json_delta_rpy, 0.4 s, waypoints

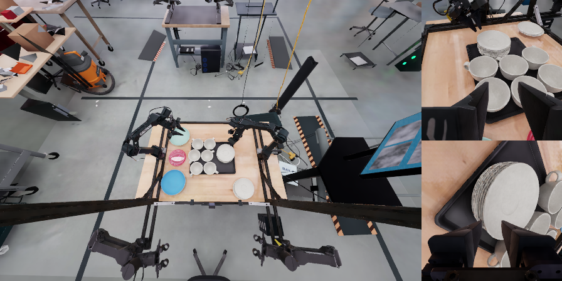R 88 -175 112, -42 34 -84, -64 55 54, 28. L 130 224 241, -27 -84 -47, -95 30 2, 32. Camera -301 4 1055, 41 0 -91, 0 -100 0

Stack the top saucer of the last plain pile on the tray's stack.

{"right": {"position": {"x": 2.4, "y": -2.3, "z": 20.7}, "rotation": {"roll": -0.1, "pitch": 0.0, "yaw": -0.3}, "grip": 0.38}, "left": {"position": {"x": -0.1, "y": 0.1, "z": -0.1}, "rotation": {"roll": 0.0, "pitch": 0.1, "yaw": 0.0}}}
